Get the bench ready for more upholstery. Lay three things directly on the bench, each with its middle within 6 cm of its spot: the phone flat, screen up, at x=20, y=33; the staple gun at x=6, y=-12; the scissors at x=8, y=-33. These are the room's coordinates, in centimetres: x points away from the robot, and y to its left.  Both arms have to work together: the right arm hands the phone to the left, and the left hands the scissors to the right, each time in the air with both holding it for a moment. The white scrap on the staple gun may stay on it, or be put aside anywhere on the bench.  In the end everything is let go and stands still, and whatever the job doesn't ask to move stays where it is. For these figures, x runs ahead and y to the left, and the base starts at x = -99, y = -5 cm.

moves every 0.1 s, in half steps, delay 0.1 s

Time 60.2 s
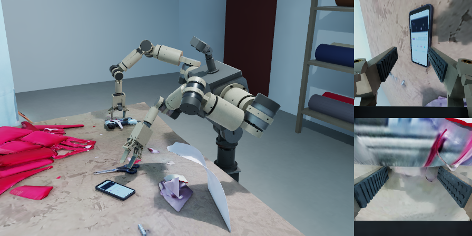C521 R404711790491598519410500457074e453593802 L445686583457570444543571556049e519601587 E492558

R511500476498502498500
R511500474
R511500474500502500500
R509500484
R507500483500502500500
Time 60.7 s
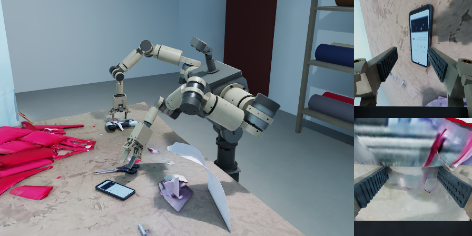C521 R407711784492598518409500459074e453592798 L445686583457570444543571556049e519601587 E492558

R511500478
R511500476498502500500
R511498474498504500500
R511498474
R511500474500502500500
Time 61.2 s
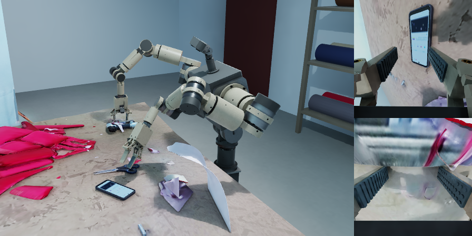C521 R410711778493598518408500462074e453591795 L445686583457570444543571556049e519601587 E492558

R511500474
R511500474498502500500
R507500483
R507500483500502500500
R509500475500504500500
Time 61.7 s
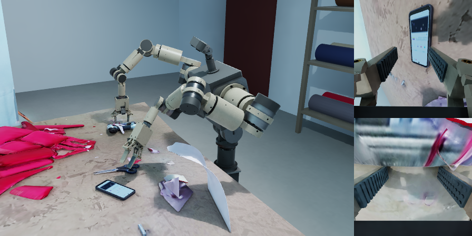C521 R413711772493598517407500464073e454590791 L445686583457570444543571556049e519601587 E492558

R509500473498504500500
R511500474498504500500
R511500474
R511500474500502498500
R511500474500504498500
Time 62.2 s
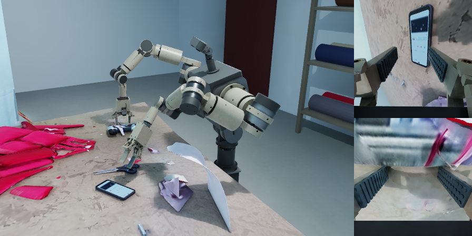C521 R416711765495598517405500468073e454590786 L445686583457570444543571556049e519601587 E492558

R509500473498504500500
R506500483
R507500483500502500500
R511500476500504500500
R509500473500504500500
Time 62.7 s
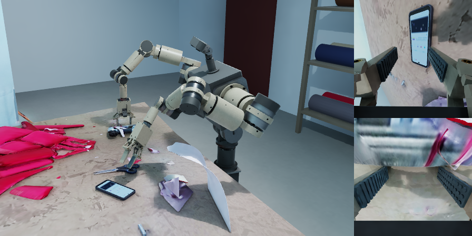C521 R418711759495599516404500471073e455590782 L445686583457570444543571556049e519601587 E492558

R510500471498504500500
R510502471498504500500
R509502473500504500500
R511500474500504500500
R511500474498504500500
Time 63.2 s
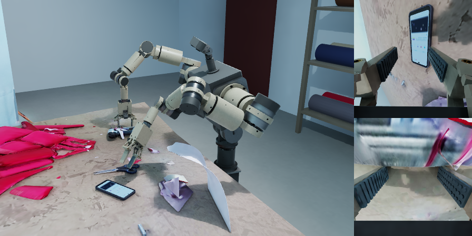C521 R421712753496599516403500476073e455591778 L445686583457570444543571556049e519601587 E492558

R506500481
R506500481500502500500
R509500475500506500500
R509500473498506500500
R509500473498504500500
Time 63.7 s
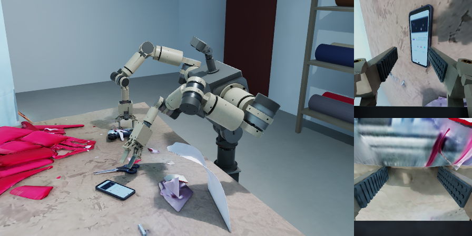C521 R424711746497599515402500481073e456591773 L445686583457570444543571556049e519601587 E492558

R509500473500504500500
R510500471500506500500
R510500471498506500500
R507500473
R505500483500502500500
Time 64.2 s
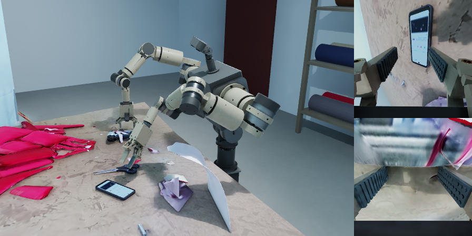C521 R426711740498599514401500485073e457592769 L445686583457570444543571556049e519601587 E492558

R506500481500504500500
R507500475498506500500
R510502471498506500500
R510502471500506500500
R507500473498506500500
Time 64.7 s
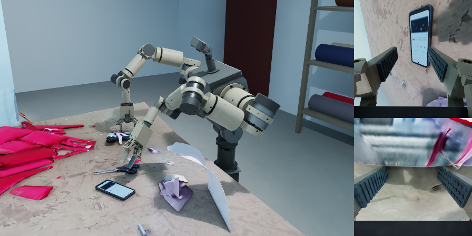C521 R428712733499599514400500491073e458593765 L445686583457570444543571556049e519601587 E492558

R507500473498506500500
R509500473500506500500
R510500471498506500500
R506500481
R504500480500504500500
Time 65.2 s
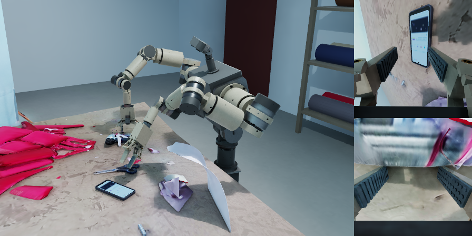C521 R430712727499599513400500497073e459595761 L445686583457570444543571556049e519601587 E492558

R505500475500508500500
R507502473498508500500
R508500471498508500500
R508500471500508500500
R507500473500506500500
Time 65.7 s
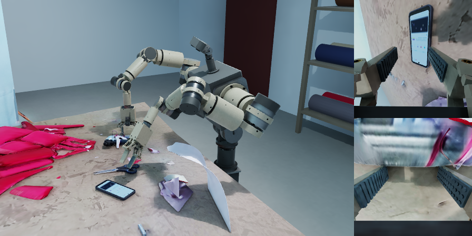C521 R432712720501599512400500505073e460597756 L445686583457570444543571556049e519601587 E492558

R507500473498506500500
R508502471498508500500
R506500481
R504500480500504500500
R505500475498508500500
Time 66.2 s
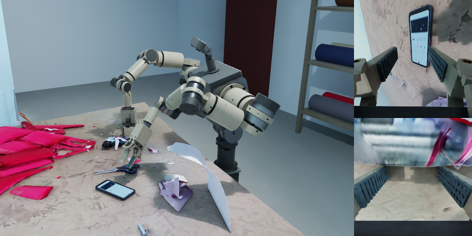C521 R434712714501599511401500511073e461598753 L445686583457570444543571556049e519601587 E492558

R507500477498508502500
R504478499
R503456517
R500438508
R501428496498498500500
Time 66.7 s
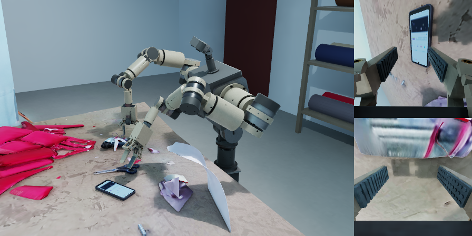C521 R435703713501599510401500515073e463593754 L445686583457570444543571556049e519601587 E492558

R505438485492494498500
R507448477490492500500
R516434460480486500493
R526418442470480498493
R526412440470480498491
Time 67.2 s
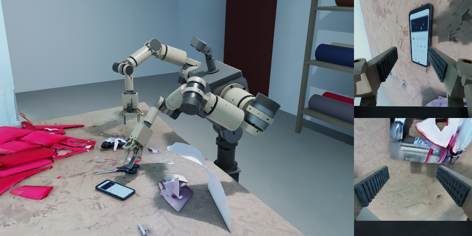C521 R438687706502600497400502505070e467584759 L445686582457570443543571556049e519601587 E492558

R525412440470480498495
R526412440470480498493
R526412440470480498495
R526414440470480498492
R526414440470480498494
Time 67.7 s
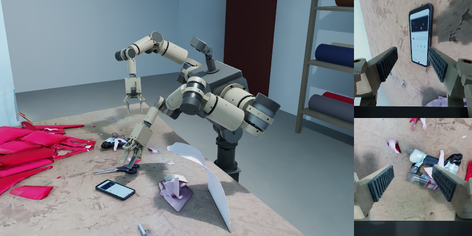C521 R446662689508595469401503484059e468576770 L445686582457570443543571556049e519601587 E492558

R523418446472480498493
R523426449474482497495
R514460472486492497500
R503492496
hold
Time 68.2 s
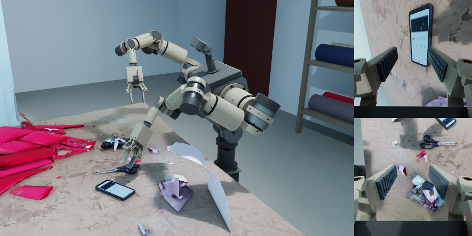C521 R451645677515587452404500471051e468575773 L445686582457570443543571556049e519601587 E492558

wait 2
L497506504504498501500e498502500
L490516518515492507500e496508499
L482530537528482514500e494514499
L475540552539476518500e492522498
L471542563549472522500e491524496
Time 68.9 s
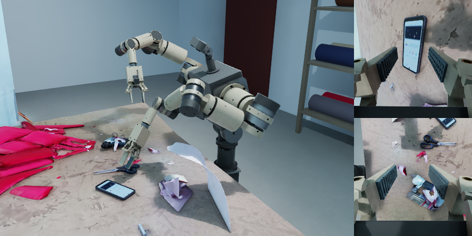C521 R451645677515587452404500471051e468575773 L441692590456577453528561574049e518604587 E492558

L468542569553466521500e491526496
L465538570553464519500e490530500
L467534571553464519500e492528498
L468526565550464514500e492526498
L473518554543470511500e494524501
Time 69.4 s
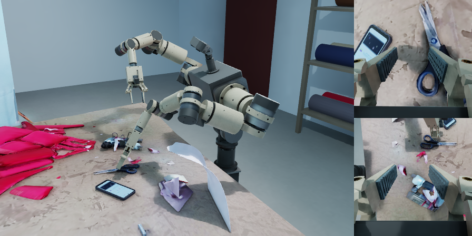C521 R451645677515587452404500471051e468575773 L432701608452585478492521597049e516610586 E492558

L479512541531478508500e496518499
L487506522518486504500e498512502
L496504509506496501500e500504502
hold
hold
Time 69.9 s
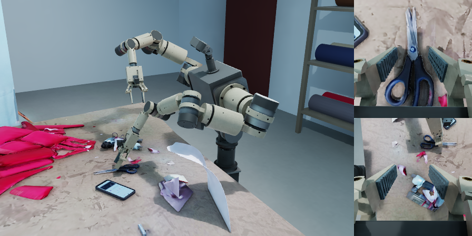C521 R451645677515587452404500471051e468575773 L429703615450586488477500597049e515614586 E492558

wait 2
L500510500e498504500
L504528503500498500500e497514504
L505530503e497514505
L504514503e498506502
hold
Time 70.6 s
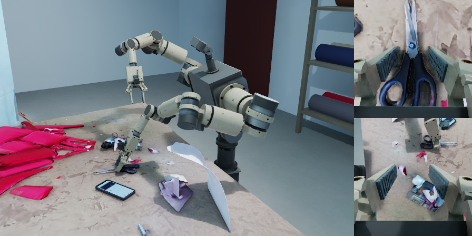C521 R451645677515587452404500471051e468575773 L429707616450586488477500597049e514616587 E492558

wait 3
L500502500
L500504500
L500506500
L500506500
L500504500
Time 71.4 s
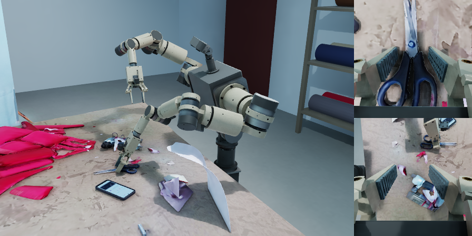C521 R451645677515587452404500471051e468575773 L429708616451586488477500597049e514617587 E492558

L500504500
L500506500
L500500500
L500500500
L498500500
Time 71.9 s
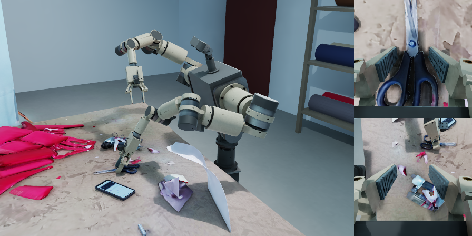C521 R451645677515587452404500471051e468575773 L429709616450586488476500597050e514617587 E492558

hold
hold
hold
L502496500500500500460
L502492498500500500460
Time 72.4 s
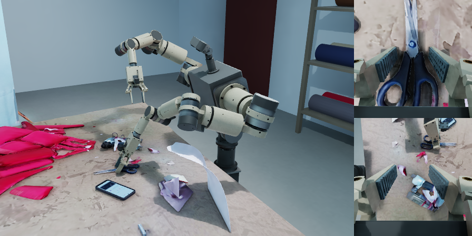C521 R451645677515587452404500471051e468575773 L429708616450586488476500597045e514617587 E492558

L500496498500500500462
L500500500500500500466
L502476502500502500466
L502452502500504500466
L510448520500518500490
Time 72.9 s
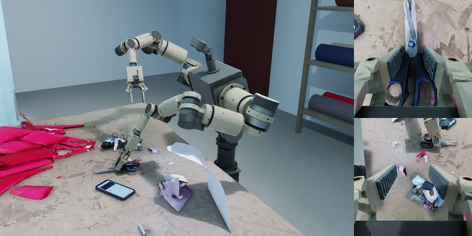C521 R451645677515587452404500471051e468575773 L430703616450586488478500598035e516613585 E492558

L521450539498532500490
L523454539498536500490
L523458539498538500490
L522458541498536502490
L522456541498536502490
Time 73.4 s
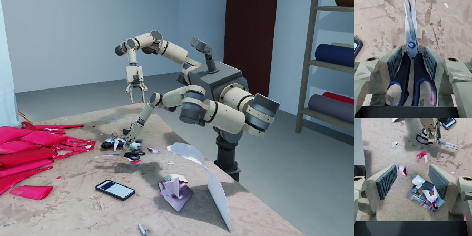C521 R451645677515587452404500471051e468575773 L436690627449586504513503599034e519606579 E492558

L525458540498536502490
L524458542500536502490
L524458542500536502490
L523458539498536502490
L523458539497536504490
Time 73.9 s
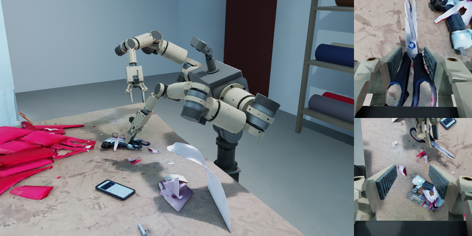C521 R451645677515587452404500471051e468575773 L442680638452586519544505590034e522602575 E492558

L524458542499536504490
L524460542499536504490
L522460541499536504490
L525458540499536504490
L524458542499536506490
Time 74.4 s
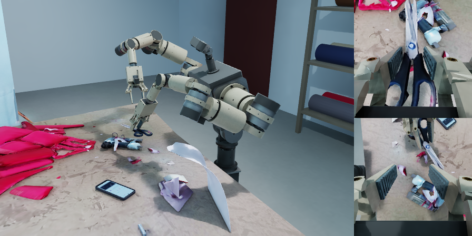C521 R451645677515587452404500471051e468575773 L449668650459584534573508568034e522602573 E492558

L524460542499536506490
L524460542501536506490
L523464537501532506490
L522468533499528504490
L510482518500516502490
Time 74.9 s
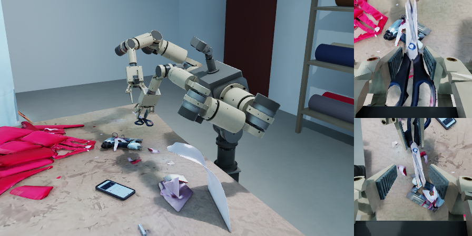C521 R451645677515587452404500471051e467575773 L457657661469583547592514537033e522602575 E492558

L501496504
hold
hold
R499518496499496504500e496504501
R496552489496488511500e487512503
R500574490495484515500e480516508
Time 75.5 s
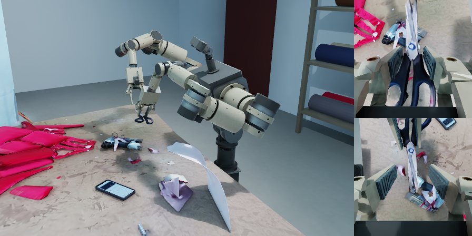C521 R450649676513586451405497468051e467576773 L457656662469582547592514536033e521602576 E492558

R505558495496488511500e484512507
R504522499e493504503
R502504500
hold
hold
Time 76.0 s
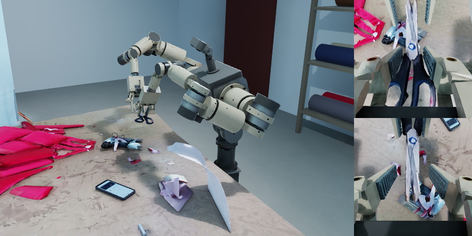C521 R451658675511586450408490462051e464578774 L457656662469582547592514536033e522602576 E492558

hold
R500502500500500500460
R500502500500500500460
R500500500500500500462
R500500500500500500479
R500500500500500500479
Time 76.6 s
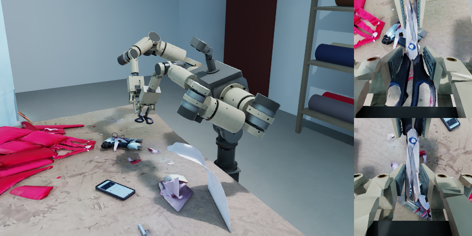C521 R451658675511586450408489462023e464578774 L457656662469582547592514536033e522602576 E492558

R500500500500500500479
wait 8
L500500500500500500516
L500500500500500500516
L500500500500500500514
hold
hold
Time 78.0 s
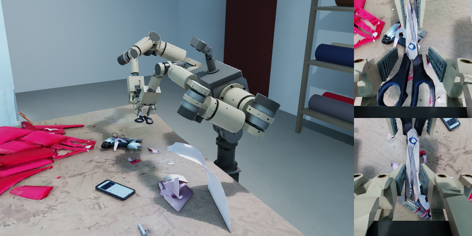C521 R451658675511586450408490462023e465578774 L457656662469582547592514536048e522601576 E492558

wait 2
L505468497
L509436494
L519418479
L526408462
L524416462
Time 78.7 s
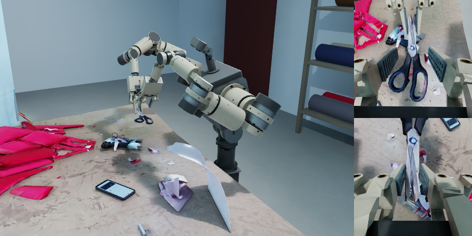C521 R451658675511586450408490462023e465578774 L461642658469583547592514536048e525596576 E492558

L521426468
L509460484
L500492498
hold
hold
